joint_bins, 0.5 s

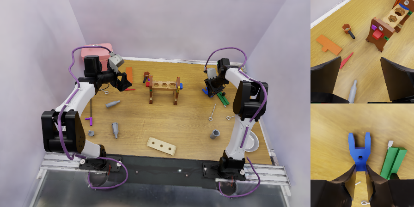R joints 0 124 96 -45 -9 -27, 452 -292 26, 28 17 -94, 47 -88 -2, 21. L joints 3 81 59 -9 45 23, 389 216 201, 63 -68 -38, -73 -68 1, 87. Camera -171 36 843, 54 2 -84, 6 -100 2

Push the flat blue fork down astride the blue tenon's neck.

128 131 159 90 96 186 0 128 128 128 128 128 128 255
